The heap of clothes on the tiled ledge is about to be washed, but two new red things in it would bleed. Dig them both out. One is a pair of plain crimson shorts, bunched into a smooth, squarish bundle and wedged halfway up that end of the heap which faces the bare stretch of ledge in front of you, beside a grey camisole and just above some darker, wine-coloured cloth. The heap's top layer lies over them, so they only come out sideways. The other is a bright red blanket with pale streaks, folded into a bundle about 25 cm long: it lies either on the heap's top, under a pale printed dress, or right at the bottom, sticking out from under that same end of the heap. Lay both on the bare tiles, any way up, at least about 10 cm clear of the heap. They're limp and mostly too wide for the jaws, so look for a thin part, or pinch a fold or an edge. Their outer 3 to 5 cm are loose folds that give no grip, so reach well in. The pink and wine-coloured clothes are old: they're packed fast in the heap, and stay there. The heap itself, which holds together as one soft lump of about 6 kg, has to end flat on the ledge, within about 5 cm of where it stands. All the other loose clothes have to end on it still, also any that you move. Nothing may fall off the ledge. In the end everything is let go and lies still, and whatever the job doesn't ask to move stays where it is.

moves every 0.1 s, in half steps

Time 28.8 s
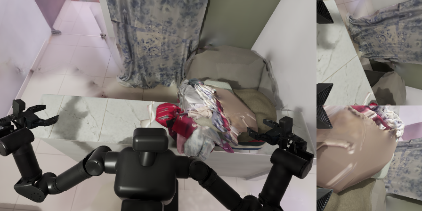C562 R634737352465559573591501542103e612737248 L364740370547559566583498444103e369749274

L512504501500502500500
L526508505500506502500
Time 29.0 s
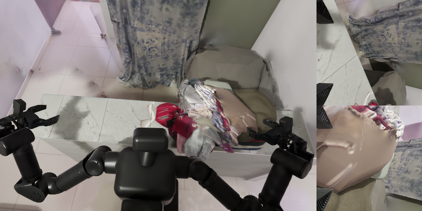C562 R634737352465559573591501542103e612737248 L365740370547559566582498443103e370750275

L559516511498512504494
L583522514498518504494e502496490
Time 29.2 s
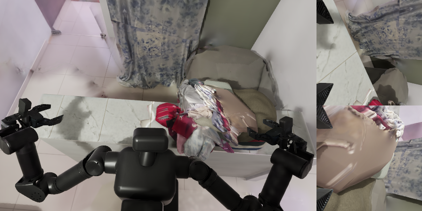C562 R634737352465559573591501542103e612737248 L372742372550559563579499439102e370750275

L609530519498524506490e500496494
L617538519496526508492
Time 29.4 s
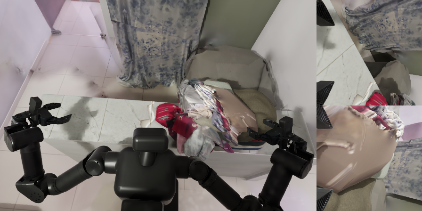C562 R634737352465559573591501542103e612737248 L383745374553561559574500433096e370750274

L629540520496528508490
L631536522496528508493
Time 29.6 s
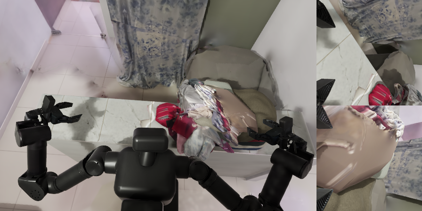C562 R634737352465559573591501542103e612737248 L396749376557563553568501426091e369751277

L633534522498528508491
L631534524498530508493
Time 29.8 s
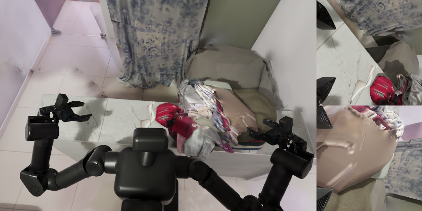C562 R634737352465559573591501542103e612737248 L409753379560565547560501420086e368750282

L631532522498530508491
L631532522498530508493
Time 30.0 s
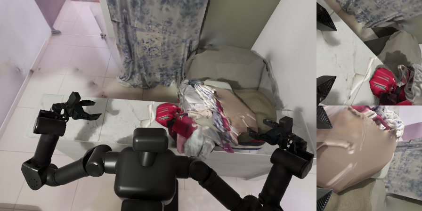C562 R634737352465559573591501542103e612737248 L422756381563567540552502415082e366749288

L631532522498530510490
L629534522498530510493
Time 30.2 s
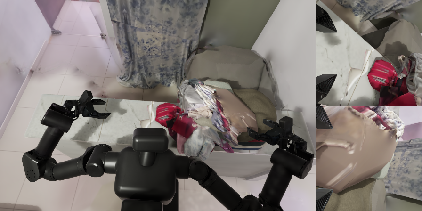C562 R634737352465559573591501542103e612737248 L435760384565569533543503410077e364744296

L629534520498530510490
L623536521496528508493
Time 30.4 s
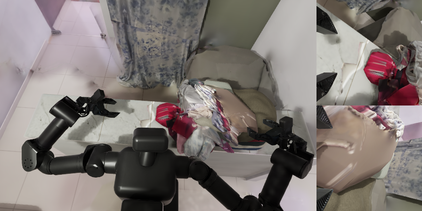C562 R634737352465559573591501542103e612737248 L449763386567570527534504406072e363734304

L621538521496528510490
L621542521495528512493
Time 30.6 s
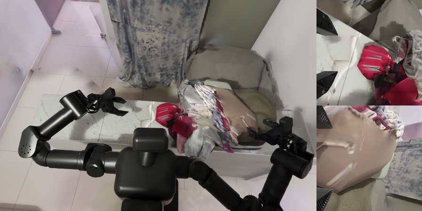C562 R634737352465559573591501542103e612737248 L462765389568571521525504403067e364719314

L621550519493528514490
L619554519495528514493
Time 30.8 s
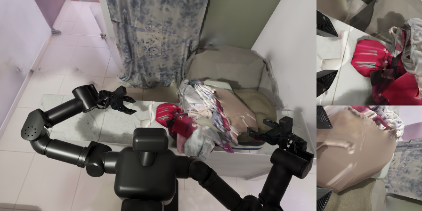C562 R634737352465559573591501542103e612737248 L474768391567573513516504401062e371705327

L621554517495528512490
L627552516494528510493
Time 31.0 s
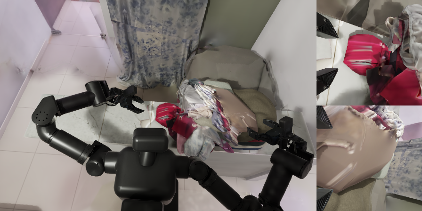C562 R634737352465559573591501542103e612737248 L486772393565576507506503400057e381697339

L621548517494528510491
L617544515496526510494
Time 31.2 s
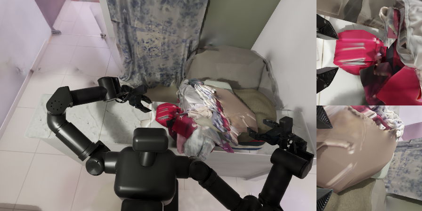C562 R634737352465559573591501542103e612737248 L498776396563578500497502400052e393694350

L597534512496520508494
L580528506496518504500
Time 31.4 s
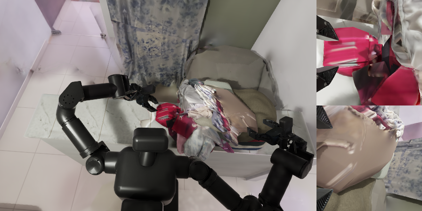C562 R634737352465559573591501542103e612737248 L507779397561579495490501400049e402694357

L552520506498512502500e552514536
L534514504500508502500
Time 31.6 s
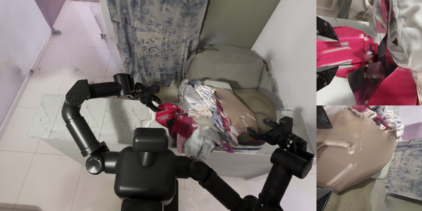C562 R634737352465559573591501542103e612737248 L512781398560580492487501401048e407695360

L516506501
L506502500
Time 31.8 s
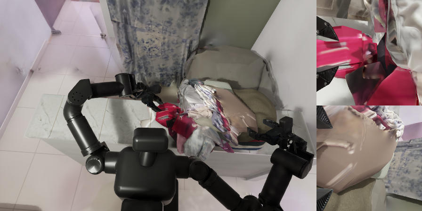C562 R634737352465559573591501542103e612737248 L513781398560580492486500401048e408696361

hold
hold
L508508498
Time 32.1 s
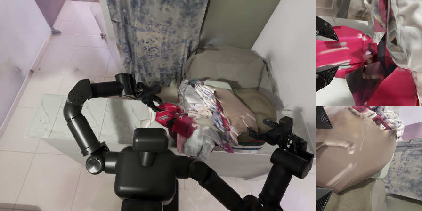C562 R634737352465559573591501542103e612737248 L513782398560580492486501401048e409696361

L514516495500498500500
L528532491498496500490
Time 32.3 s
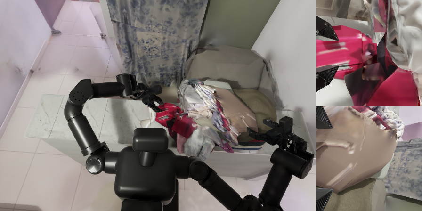C562 R634737352465559573591501542103e612737248 L515784398560580493487501401047e410697362

L537546484498494500490
L537550482498496500488
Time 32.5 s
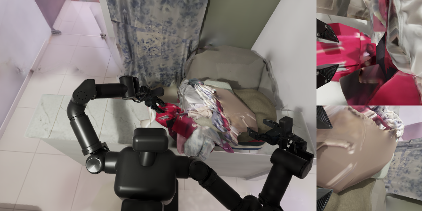C562 R634737352465559573591501542103e612737248 L518788397560580494489501401040e412699363

L533544482498496500493
L527532487498498500495
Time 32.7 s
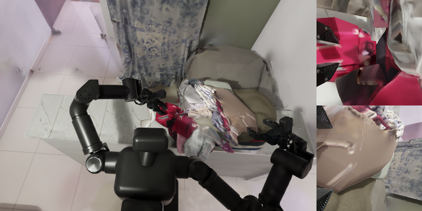C562 R634737352465559573591501542103e612737248 L521792395560580494490500400035e415701365

L522526491
L518522497
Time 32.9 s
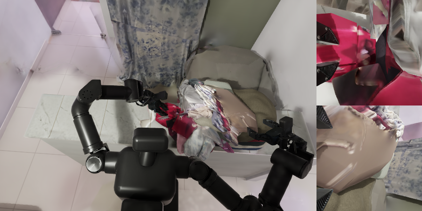C562 R634737352465559573591501542103e612737248 L523794394560580494490500400034e417702366

L518522497
L516518497
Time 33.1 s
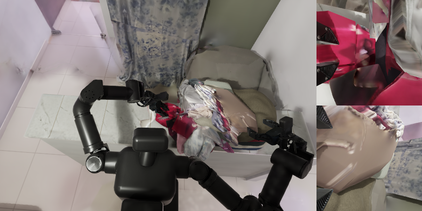C562 R634737352465559573591501542103e612737248 L525796395560580494490500400034e418703367

L514516497
L506514496
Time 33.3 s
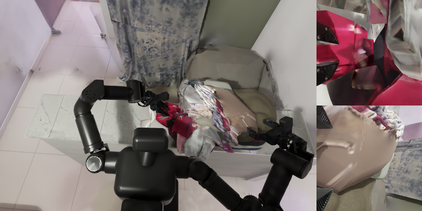C562 R634737352465559573591501542103e612737248 L526796395561579494490500400034e419704367

L502512494
L496512494498500502466
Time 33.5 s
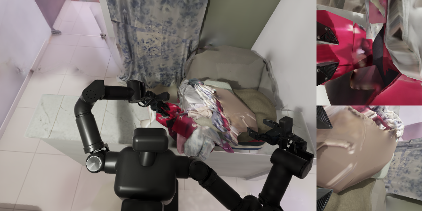C562 R634737352465559573591501542103e612737248 L527796395561579495490501400030e419704367

L496512494498500502466
L494514494498500504474
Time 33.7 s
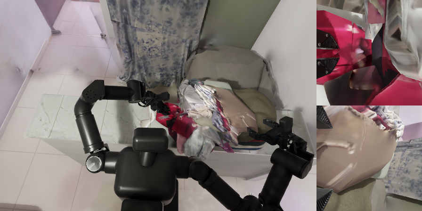C562 R634737352465559573591501542103e612737248 L527796395561579495491501400016e419704367

L494514494498500504484
L494512494498500504484
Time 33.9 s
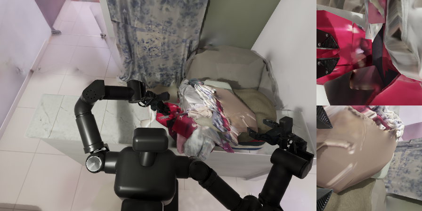C562 R634737352465559573591501542103e612737248 L527796395561579495491501400016e419704367

L494512494498500502484
L494512494
L494512494
L494512494
L494512494
L494512494
L494512494
L494512494
L494512494
L494512494
L494512494
L494512494
L494512494
L494512494
L492510494
L490506494
L486506495
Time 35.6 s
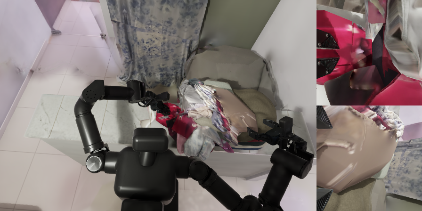C562 R634737352465559573591501542103e612737248 L527796395561579494491500400016e419704367

L482504497
L478504499
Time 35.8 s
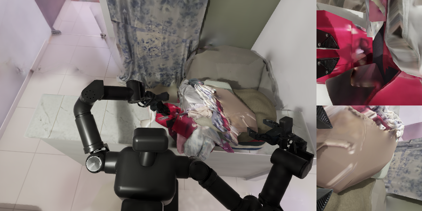C562 R634737352465559573591501542103e612737248 L526796394561579494490500401015e418704367

L476504505
L470506507
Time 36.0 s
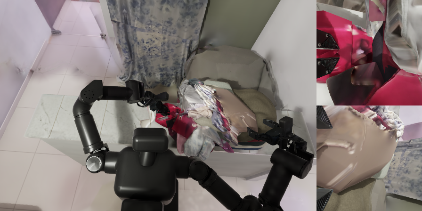C562 R634737352465559573591501542103e612737248 L526795393562578493489500401015e417703367

L464508508
L456510512500498506490
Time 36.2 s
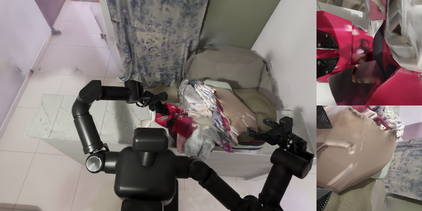C562 R634737352465559573591501542103e612737248 L524794393562578493489499401015e416703366

L453514514502498506490
L451516516502496506490
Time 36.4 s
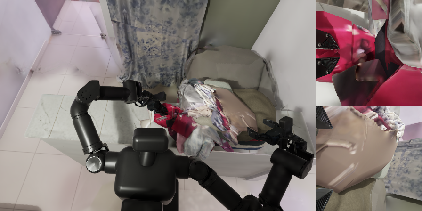C562 R634737352465559573591501542103e612737248 L522794393562578493489500401015e414703365

L451514514500496506490
L445512516500496508490
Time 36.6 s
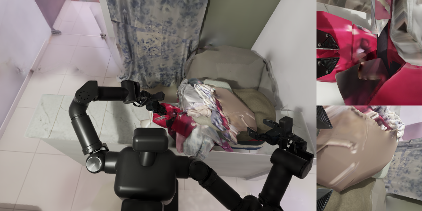C562 R634737352465559573591501542103e612737248 L519794393562578493489500401015e411703365

L439512517500496506490
L423512517500496506490
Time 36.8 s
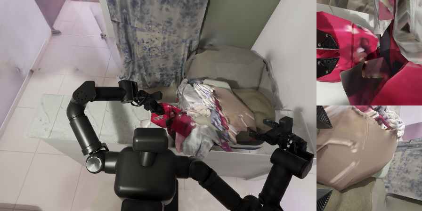C562 R634737352465559573591501542103e612737248 L515794394562578493489500401015e408703363

L409510518500496506490
L393508517500496508490
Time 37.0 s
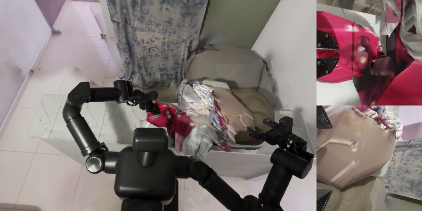C562 R634737352465559573591501542103e612737248 L506795395561579493489500401015e403703360

L388502513500496504490
L384496499e409518442
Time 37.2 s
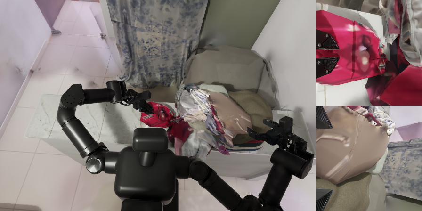C562 R634737352465559573591501542103e612737248 L495795396560580493489500401014e395703356

L372496498500496502490e403524428
L366496494500494502490
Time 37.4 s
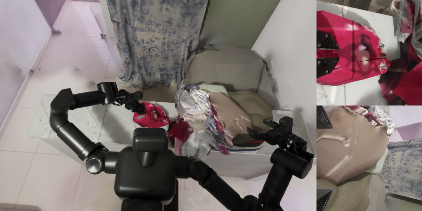C562 R634737352465559573591501542103e612737248 L482795395558581493489499401014e386706349

L370494494
L368494496502496500490
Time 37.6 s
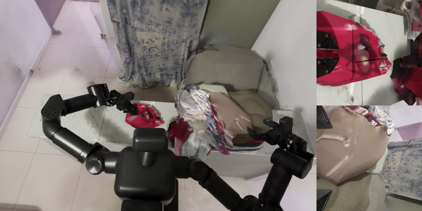C562 R634737352465559573591501542103e612737248 L469796393558581493490499401014e378709340

L370494496502494502490
L370492496
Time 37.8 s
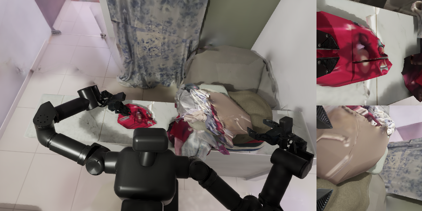C562 R634737352465559573591501542103e612737248 L455796392556582494490499400014e371713331

L372490496
L370490500502494498490
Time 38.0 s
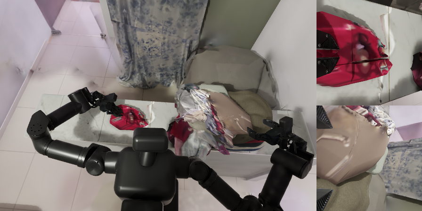C562 R634737352465559573591501542103e612737248 L442796391556583493490499400014e366718322

L370492502502494500490
L372492500504494500490
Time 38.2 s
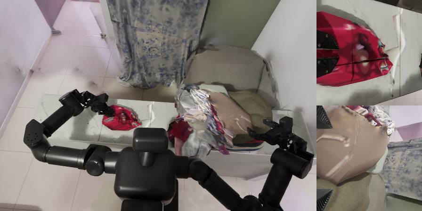C562 R634737352465559573591501542103e612737248 L429796390555583494491498400014e364725315

L372492500504494500490
L376492500502494498490
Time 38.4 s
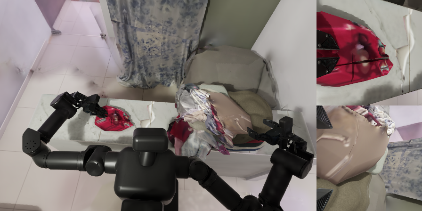C562 R634737352465559573591501542103e612737248 L416796389555583494492499400014e363731309

L380492501
L400494502504496500490
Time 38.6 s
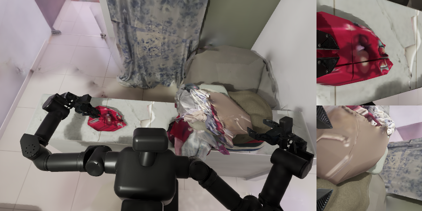C562 R634737352465559573591501542103e612737248 L405796388555583495492499400014e363733306

L418494502
L446494502
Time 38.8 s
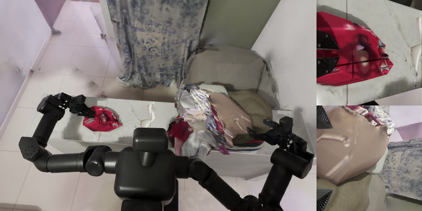C562 R634737352465559573591501542103e612737248 L398795388555583495493499400014e363734305

L464494504
L482494503
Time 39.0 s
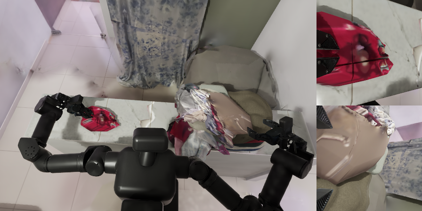C562 R634737352465559573591501542103e612737248 L395795388555583496493499400014e363734305

L492494504
L498494504
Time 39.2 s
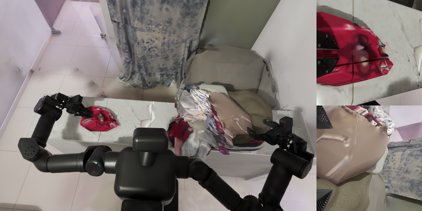C562 R634737352465559573591501542103e612737248 L395795388555583496493499400014e363735305

L498494504
L498496504
L498494504
L500496504
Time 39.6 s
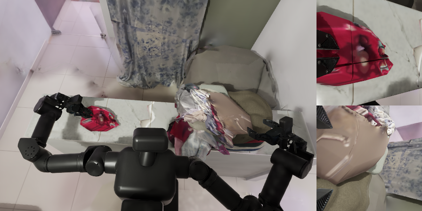C562 R634737352465559573591501542103e612737248 L394795388555583496493500400014e363735305

hold
hold
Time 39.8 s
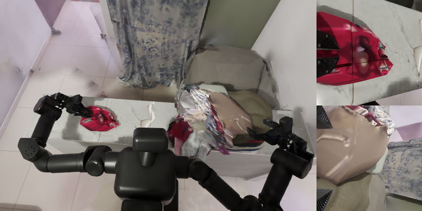C562 R634737352465559573591501542103e612737248 L394795388555583496493500400014e363734305

hold
L500500500500500502524
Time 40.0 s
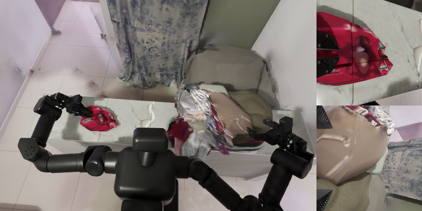C562 R634737352465559573591501542103e612737248 L394795388555584496493500400014e363734305

L500500500500500502524
L502500500500500500521
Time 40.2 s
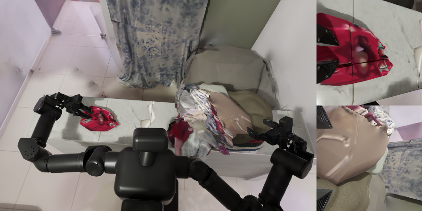C562 R634737352465559573591501542103e612737248 L394795388555584497493500400031e363734305

L500502498500500500508
hold
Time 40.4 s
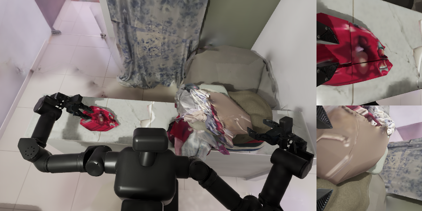C562 R634737352465559573591501542103e612737248 L394795388555584497494500400036e363735305

hold
hold
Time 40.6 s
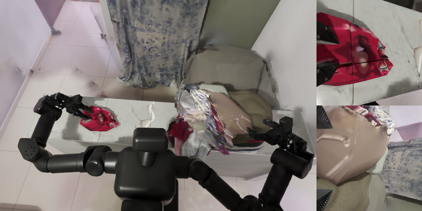C562 R634737352465559573591501542103e612737248 L394795388555584497494500400036e363735305

hold
L502488500
